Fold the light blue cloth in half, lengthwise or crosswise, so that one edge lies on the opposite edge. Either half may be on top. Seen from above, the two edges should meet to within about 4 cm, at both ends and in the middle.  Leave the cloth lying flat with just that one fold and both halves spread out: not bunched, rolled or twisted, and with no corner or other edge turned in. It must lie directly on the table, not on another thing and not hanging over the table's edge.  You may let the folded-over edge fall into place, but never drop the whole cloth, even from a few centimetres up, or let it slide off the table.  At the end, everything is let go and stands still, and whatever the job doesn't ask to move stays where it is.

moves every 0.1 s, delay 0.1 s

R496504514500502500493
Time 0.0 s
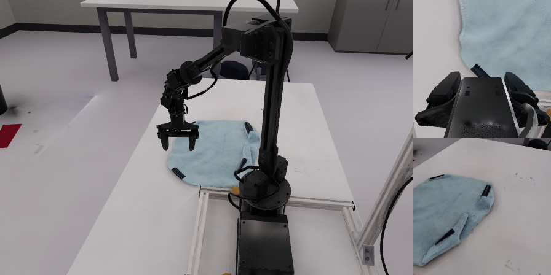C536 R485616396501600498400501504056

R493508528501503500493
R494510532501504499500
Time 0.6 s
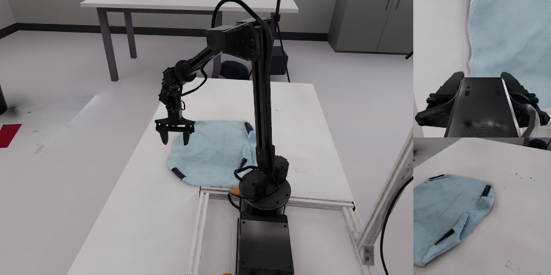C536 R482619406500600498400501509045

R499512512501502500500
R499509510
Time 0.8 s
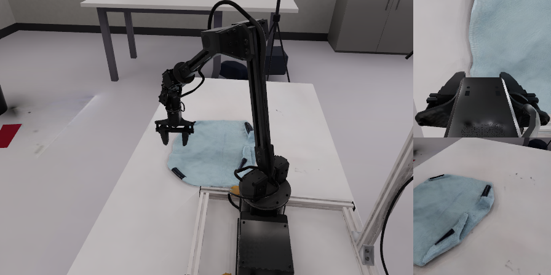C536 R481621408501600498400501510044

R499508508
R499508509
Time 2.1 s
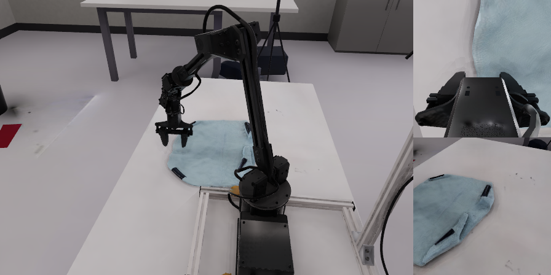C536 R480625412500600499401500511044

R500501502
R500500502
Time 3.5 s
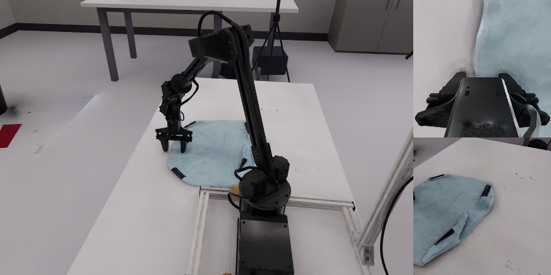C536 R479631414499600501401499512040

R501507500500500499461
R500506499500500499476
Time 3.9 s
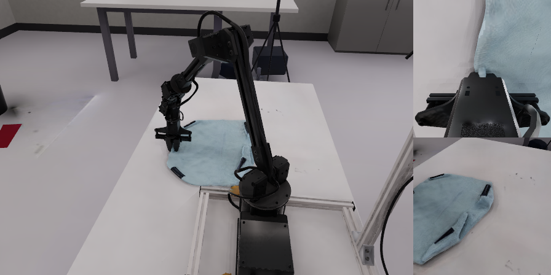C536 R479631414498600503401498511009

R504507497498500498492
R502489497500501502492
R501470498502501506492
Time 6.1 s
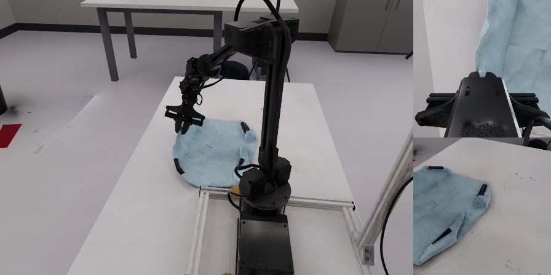C536 R486611411472595512405471510009

R543476496506508513492
R542485495504508511492
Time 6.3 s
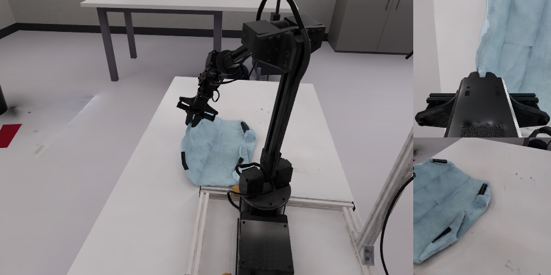C536 R493605410462591518409460511009

R538491494503507510492
R538497493502507510492
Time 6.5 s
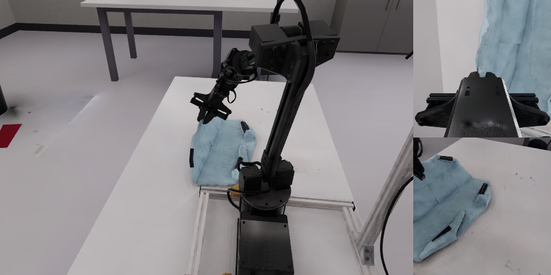C536 R500603409456587522413453512009

R539503493502507510492
R540506493501507510492
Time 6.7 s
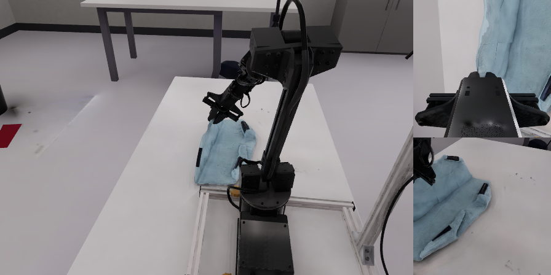C536 R507602407450583525417446511009

R538511493500508511492
R537516493499508512492
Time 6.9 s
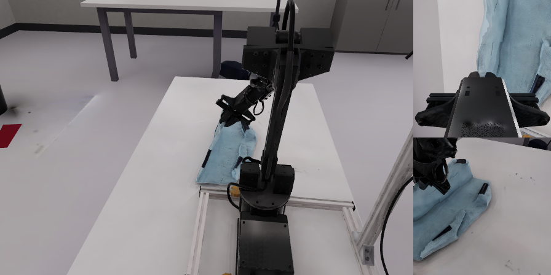C536 R514603406445578529421440511009

R535519492498507512492
R532524492497507512492
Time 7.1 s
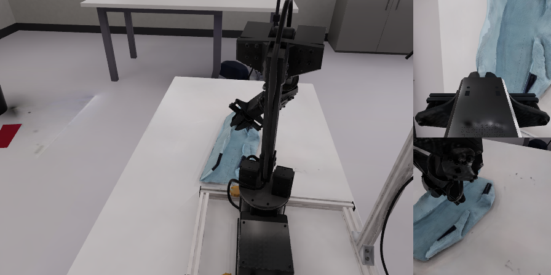C536 R520605405440573532426434511009

R527526493497507511492
R522524493497506511492
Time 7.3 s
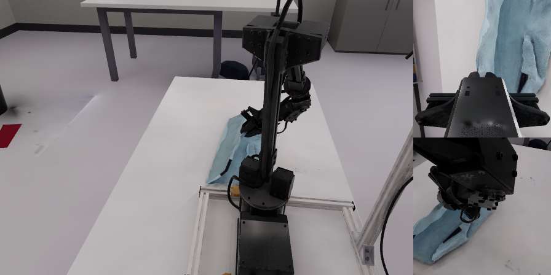C536 R528611404436569534431429514009

R515518494497504509492
R510516497497503505492
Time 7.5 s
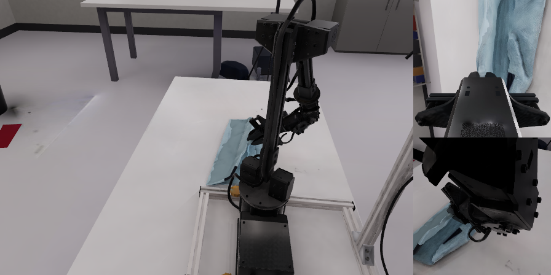C536 R530615402433566534435426516009

R507514498498502503492
R506513498
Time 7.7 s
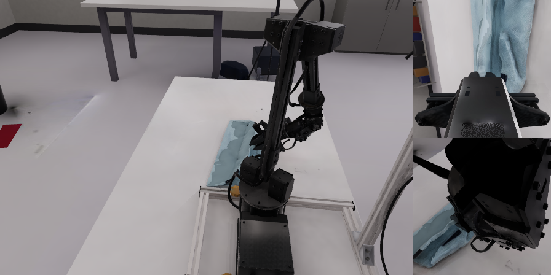C536 R531617401431564534437424518009

R505511499
R505510500
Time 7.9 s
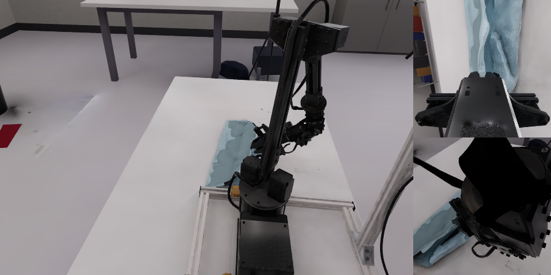C536 R532620401430563534439423518009

R505509500
R505508500
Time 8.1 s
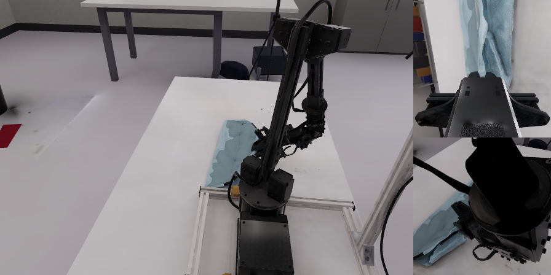C536 R532621401430563534439423518009

R504508500
R504508500
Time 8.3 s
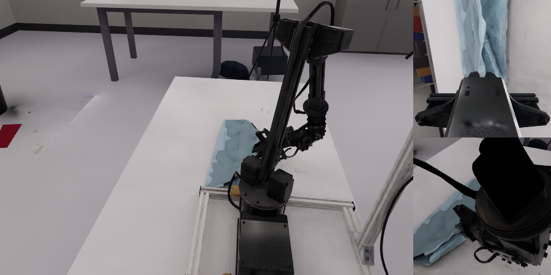C536 R533622401430563534439423518009

R504506500
R503503500499501500514
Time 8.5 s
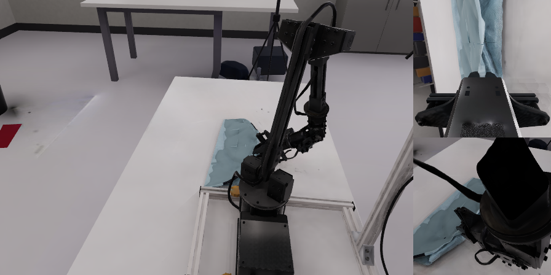C536 R533624401430563534439423519009

R502502500499501500514
R502502501500500500511
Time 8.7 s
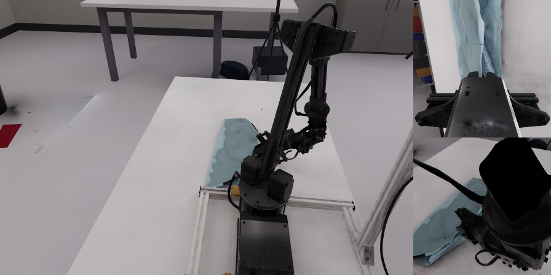C536 R534624401430563534439423519020

R502501501
R502501500
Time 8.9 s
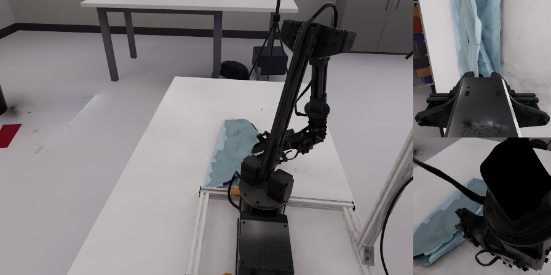C536 R534624401430563534439423519022

R502501500
hold
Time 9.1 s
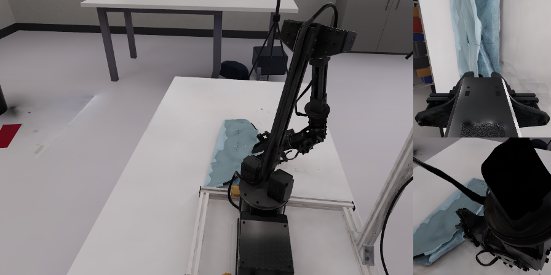C536 R534624401430563534439423519022

hold
hold
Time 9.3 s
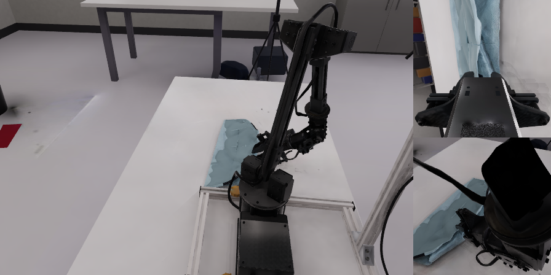C536 R534624401430563534439423519022

hold
hold
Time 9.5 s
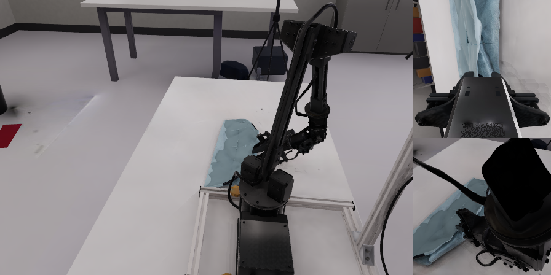C536 R534624401430563534439423519022

hold
hold
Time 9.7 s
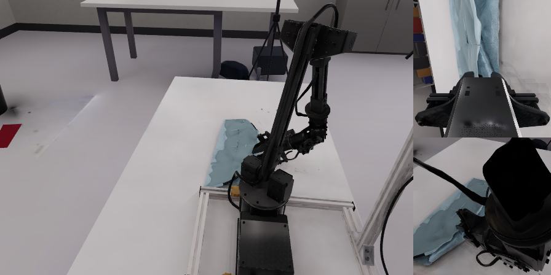C536 R534624401430563534439423519022

R507498497
R514495494
R518484495500501500510
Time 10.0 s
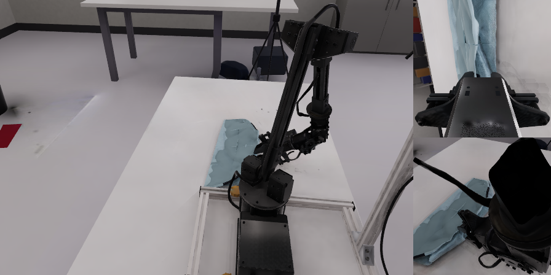C536 R537624400431564533438424518022

R518474496500502501510
R518465502501502499519
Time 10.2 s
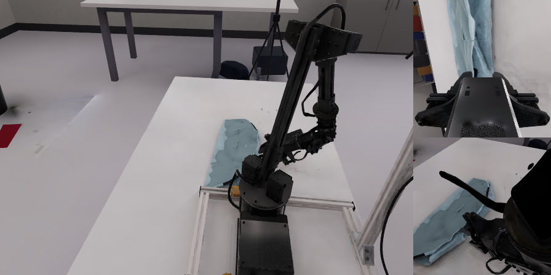C536 R539622399430563532440423520029

R516460505501501499515
R508475504501500499508
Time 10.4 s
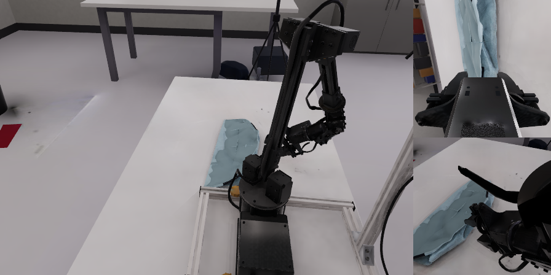C536 R543615399430563533440423521041

R502492501
R498498499
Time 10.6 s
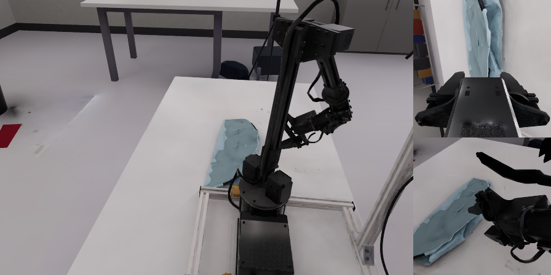C536 R544611400431564535439423519045

R498498499
R498498499
R498499499
R499499499
R498499499
R498498499
R498498498
R498498499
R498499499
R499498499
R498498499
R498498499
R498499499
R498499499
R498498499
R498498499
R498498499
R498499499
R498499499
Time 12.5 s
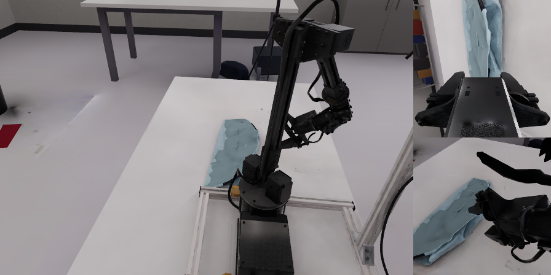C536 R544611400431564534439423520045

R498499499
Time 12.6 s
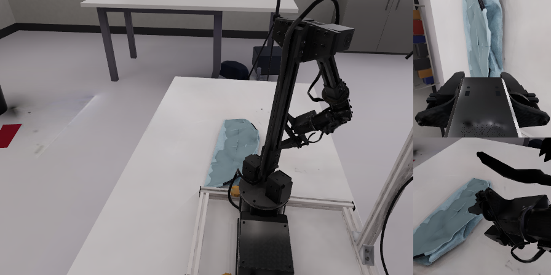C536 R544611400431564534439423520045

done
